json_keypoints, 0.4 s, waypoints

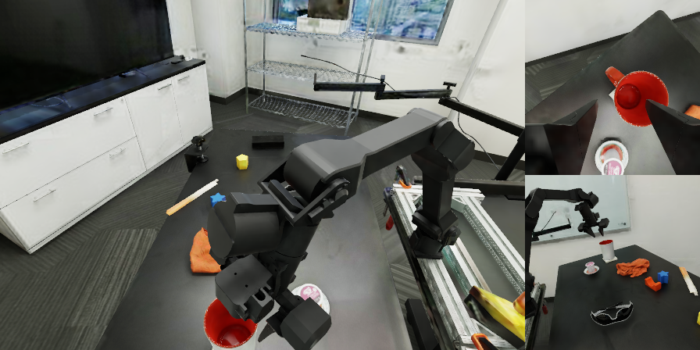R 402 283 168, 31 26 -92, 74 -67 6, 55. Camera 366 475 581, 7 -79 -61, -100 -9 0
{"arm": {"points": [364.8, 251.1, 278.1, 373.7, 307.7, 166.1, 429.6, 257.3, 170.4]}}

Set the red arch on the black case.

{"arm": {"points": [359.5, 247.4, 306.7, 360.6, 310.9, 193.9, 432.7, 246.0, 200.0]}}
